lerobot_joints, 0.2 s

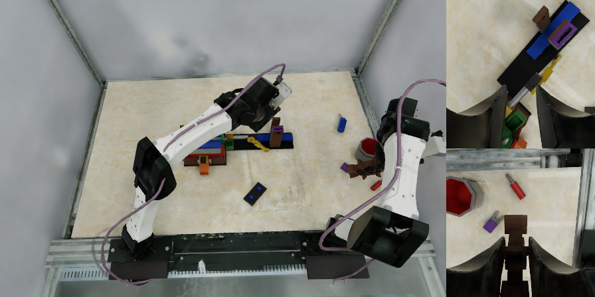R joints -24 67 68 -73 30 64, 183 -453 200, 4 -56 -83, -100 4 -8, 28. L joints -52 119 119 -48 -13 7, 364 -86 204, 58 -37 -73, -72 -64 -25, 32. Camera -194 7 963, 51 2 -86, -2 -100 -4
{"right_j1.pos": -24.2, "right_j2.pos": 66.6, "right_j3.pos": 68.2, "right_j4.pos": -73.4, "right_j5.pos": 30.1, "right_j6.pos": 64.0, "right_grip.pos": 30, "left_j1.pos": -52.3, "left_j2.pos": 119.2, "left_j3.pos": 118.5, "left_j4.pos": -48.3, "left_j5.pos": -13.4, "left_j6.pos": 6.6, "left_grip.pos": 36}

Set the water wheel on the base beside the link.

{"right_j1.pos": -19.4, "right_j2.pos": 79.2, "right_j3.pos": 81.7, "right_j4.pos": -80.3, "right_j5.pos": 11.2, "right_j6.pos": 69.6, "right_grip.pos": 0, "left_j1.pos": -44.8, "left_j2.pos": 123.3, "left_j3.pos": 127.5, "left_j4.pos": -57.1, "left_j5.pos": 7.1, "left_j6.pos": -4.4, "left_grip.pos": 35}
